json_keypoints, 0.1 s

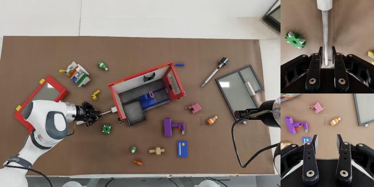R 457 -360 340, 0 0 -100, 6 -100 0, 40. L 460 234 27, -3 -54 -84, 91 33 -24, 22. Camera 451 20 890, 14 -2 -99, 0 -100 2
{"right": {"points": [456.8, -360.1, 460.0, 455.1, -330.1, 340.0, 458.4, -390.0, 339.9]}, "left": {"points": [463.9, 298.7, 128.5, 479.2, 241.2, 22.1, 440.6, 227.3, 32.5]}}

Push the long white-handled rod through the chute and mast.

{"right": {"points": [456.9, -360.1, 460.0, 455.2, -330.1, 340.0, 458.5, -389.8, 340.0]}, "left": {"points": [460.5, 300.9, 124.7, 474.1, 243.8, 17.9, 435.7, 230.1, 28.6]}}
